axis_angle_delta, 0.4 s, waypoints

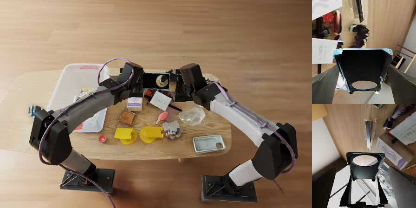R 384 -49 233, 76 19 -62, -63 -3 -78, 87. L 404 105 207, 77 0 -64, 64 0 77, 77. Camera -137 3 865, 54 3 -84, 6 -100 0

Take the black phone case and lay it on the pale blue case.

right position: 1.0 2.6 -1.9; rotation: 0.46 0.72 -0.52 2.1; gripper: 8.7
left position: 0.0 0.0 0.0; gripper: 6.6
